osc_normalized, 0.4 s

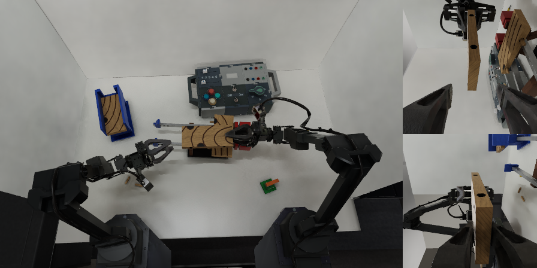R 307 -68 220, 1 100 0, 1 0 -100, 16. L 281 135 221, 37 -93 -1, 1 2 -100, 51. Camera -20 32 1017, 39 -1 -92, -4 -100 -1

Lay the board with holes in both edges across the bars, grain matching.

[-0.004, 0.038, -0.020, 0.001, 0.001, -0.449, 1.00, 0.068, -0.005, 0.021, 0.360, -0.083, 0.252, -1.00]
